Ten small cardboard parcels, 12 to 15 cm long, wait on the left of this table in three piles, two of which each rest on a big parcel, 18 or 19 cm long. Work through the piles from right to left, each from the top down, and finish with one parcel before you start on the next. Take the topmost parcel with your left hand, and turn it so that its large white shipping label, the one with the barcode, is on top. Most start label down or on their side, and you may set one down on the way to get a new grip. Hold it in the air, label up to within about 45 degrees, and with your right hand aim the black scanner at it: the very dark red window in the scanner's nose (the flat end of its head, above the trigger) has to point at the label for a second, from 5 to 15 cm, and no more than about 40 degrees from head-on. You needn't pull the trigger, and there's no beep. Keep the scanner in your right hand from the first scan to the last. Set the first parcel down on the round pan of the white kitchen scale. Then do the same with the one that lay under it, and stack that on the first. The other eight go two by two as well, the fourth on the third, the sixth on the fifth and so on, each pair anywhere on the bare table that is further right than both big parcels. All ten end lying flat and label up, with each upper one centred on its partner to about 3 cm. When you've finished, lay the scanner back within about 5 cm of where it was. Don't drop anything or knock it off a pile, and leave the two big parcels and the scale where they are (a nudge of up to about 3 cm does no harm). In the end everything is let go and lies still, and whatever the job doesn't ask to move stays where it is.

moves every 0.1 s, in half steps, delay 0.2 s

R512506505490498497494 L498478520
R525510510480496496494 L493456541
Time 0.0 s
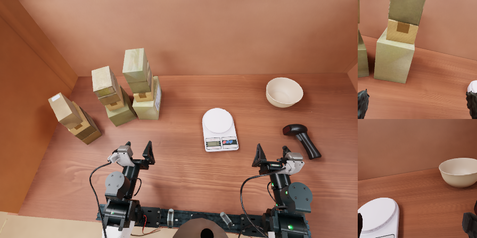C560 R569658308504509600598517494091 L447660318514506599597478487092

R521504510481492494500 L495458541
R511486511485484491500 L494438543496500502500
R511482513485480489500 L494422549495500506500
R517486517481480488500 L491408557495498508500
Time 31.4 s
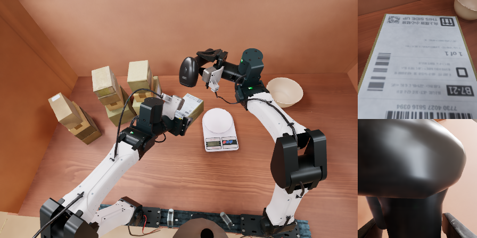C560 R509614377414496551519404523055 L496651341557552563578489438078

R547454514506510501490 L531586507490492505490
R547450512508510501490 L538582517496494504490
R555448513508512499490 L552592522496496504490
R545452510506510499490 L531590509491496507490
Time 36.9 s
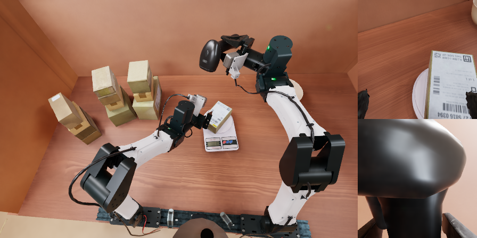C560 R526605383422494562521404517055 L507664358547544577585502447092

L408440502505474492500
L430444504507478489500
L430442506507480489500
L424446504505478492500
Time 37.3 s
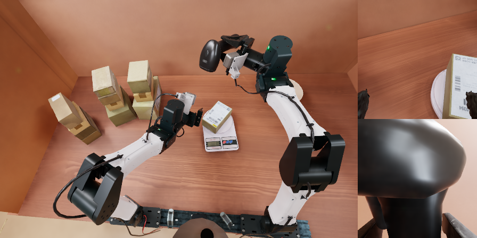C560 R526605383422494562521404517055 L496658358540542582589502455092

L408440504505476492500
L432444504507482491500
L432446506505482492500
L426450506503480494500
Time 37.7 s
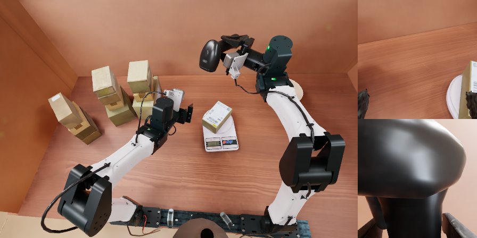C560 R526605383422494562521404517055 L485653359533540586593501464092

L414438509505478494500
L437432509511482491500
L437424513513482491500
L431420516513482491500
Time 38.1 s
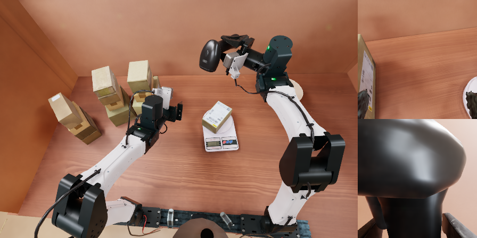C560 R526605383422494562521404517055 L475651360524543587596502472092

L416410521513478493500
L439414517515484493500
L443414517515484493500
L435418516513482493500
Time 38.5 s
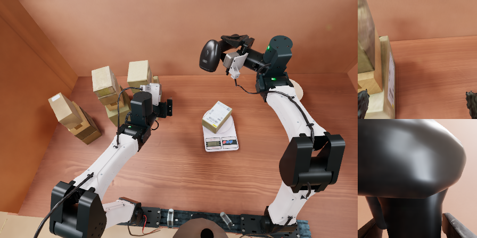C560 R526605383422494562521404517055 L464646363516542590598501482092

L421414519513480493500
L437420515513484493500
L449424510514486495500
L455432508514486495500
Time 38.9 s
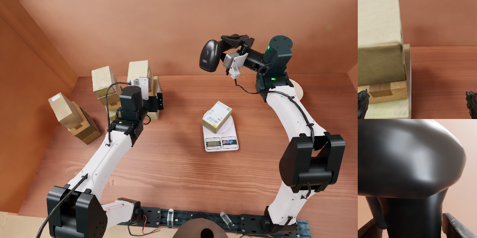C560 R526605383422494562521404517055 L454641366507541591600501491092

L455434508514486495500
L456438506512486495500
L462442505512488497500
L466444505512488497500
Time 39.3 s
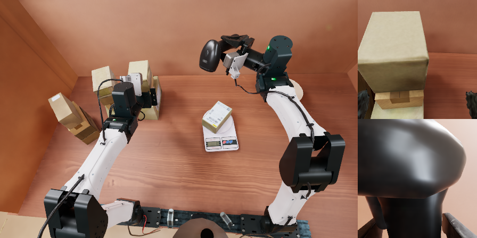C560 R526605383422494562521404517055 L449638367503539592600501496092

L468448505510490497500
L468448505510490495500
L468450505510490495500
L470454505510490495500
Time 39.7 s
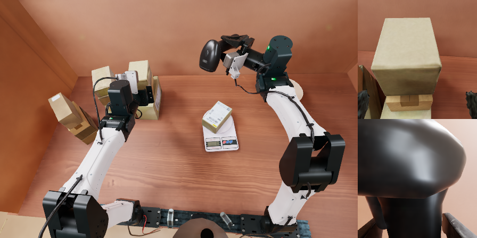C560 R526605383422494562521404517055 L446635368500538592600502499092

L476458504510492497500
L480462504508492497500
L484464501508494495500
L486464503508494495500
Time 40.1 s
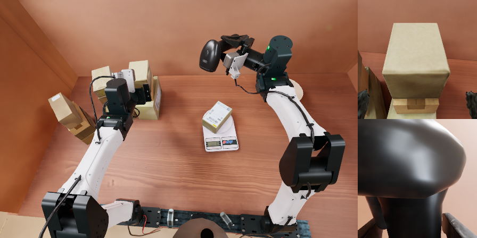C560 R526605383422494562521404517055 L444634368498538593600502501092

L486464501508494495500
L486464501508494495500
L488470501508496495500
L492482499
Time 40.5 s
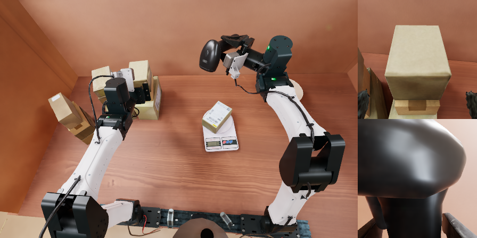C560 R526605383422494562521404517055 L443632369497536593600501503092

L498488498
L502488498
L502488498
L502490498
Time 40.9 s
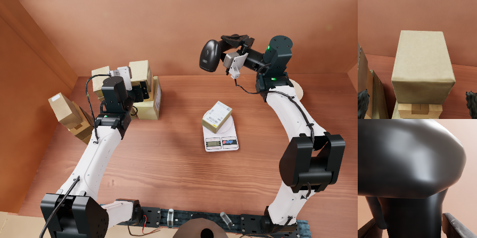C560 R526605383422494562521404517055 L442631369496536593600500504092

L502490498
L502492498
L502496500
hold
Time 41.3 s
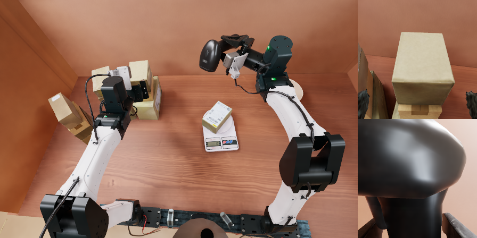C560 R526605383422494562521404517055 L442630368496535594600500504092

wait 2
L502500524
L502500548
L502508570500498502500
L500532574494498503500
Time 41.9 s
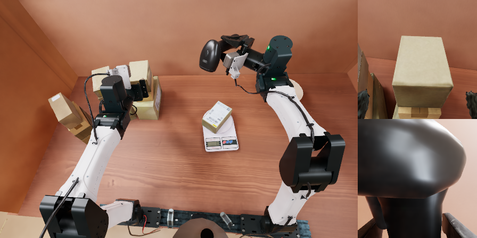C560 R526605383422494562521404517055 L442626371496531595600499504092

L500540568492498503500
L500532546494498503500
L499526538
L497528534
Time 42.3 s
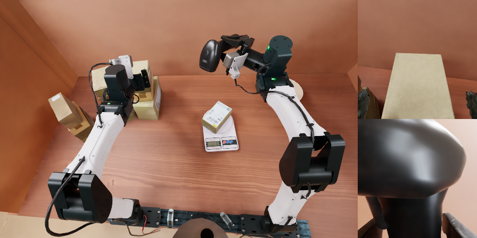C560 R526605383422494562521404517055 L443628382496531595600499504092

L497532536
L497538532494498503500
L496536528496496502500
L496534526496496502500
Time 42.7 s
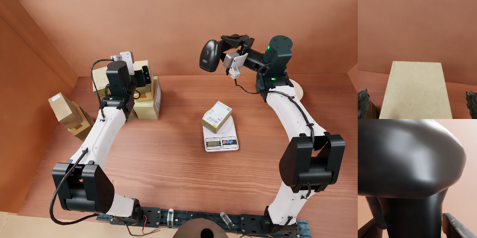C560 R526605383422494562521404517055 L444628386496530595600499504092

L496534526494496503500
L496536526494496503500
L496534524494498503500
L496534518492498503500
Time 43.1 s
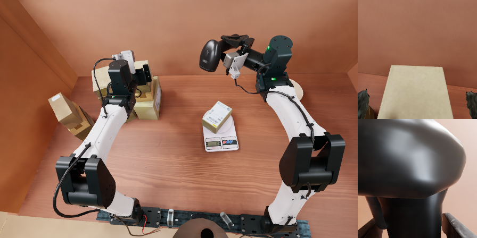C560 R526605383422494562521404517055 L443629389496529596600499505092

L497532512492498503500
L497530510492498503500
L497532510492498503500
L497532510492498503500
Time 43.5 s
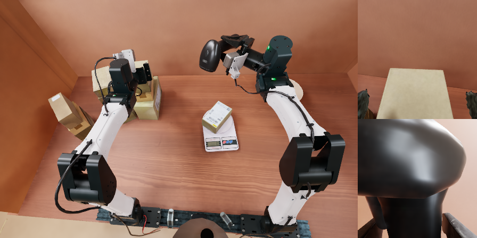C560 R526605383422494562521404517055 L443629390496528596600499505092

L497530506492498503500
L496520502
L498510500
L498504500
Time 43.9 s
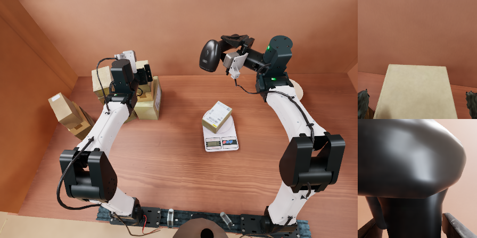C560 R526605383422494562521404517055 L443632391495531595600500506092

L500504500
L500504500
hold
hold
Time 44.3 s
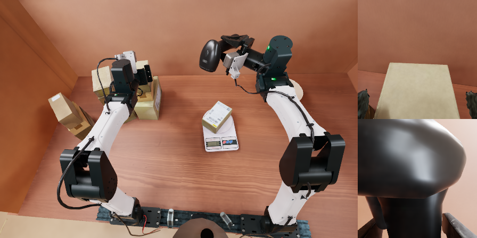C560 R526605383422494562521404517055 L443633391494531595600500506092

hold
L500506498
L500510498
L500514498
L500516498
L498522496
L500530496
L499538494
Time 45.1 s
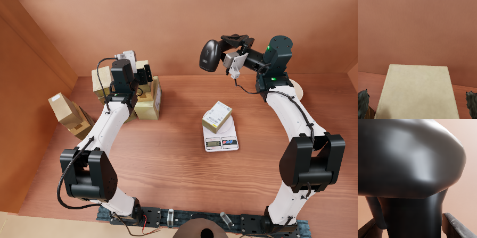C560 R526605383422494562521404517055 L443632391494530595600500506092

L499542494
L500540496
L500534496
L500528496
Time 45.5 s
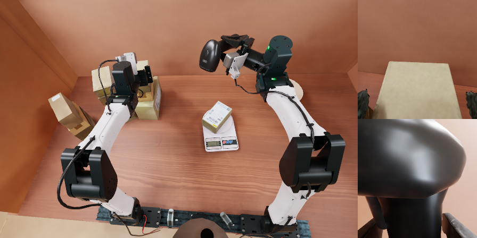C560 R526605383422494562521404517055 L443635391494530595600500506092

L499524494
L499522494
L499522494
L499522494
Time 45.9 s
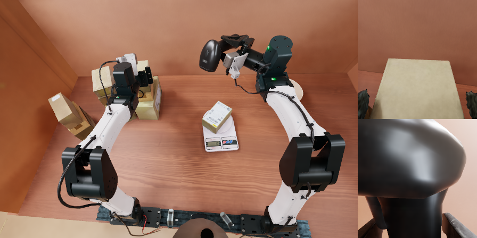C560 R526605383422494562521404517055 L443635391494530595600500506092

L500516496
L500508498
hold
hold
